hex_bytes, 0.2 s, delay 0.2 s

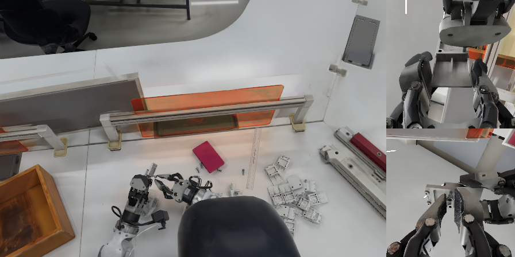R -140 988 370, -87 6 49, -45 29 -84, 10. L -181 977 362, 35 -26 90, 18 96 21, 49. Camera 1257, -2 87 50, 100 2 0

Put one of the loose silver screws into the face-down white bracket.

7F2806772800800800D757F880A7FC7FA7F57FAF67
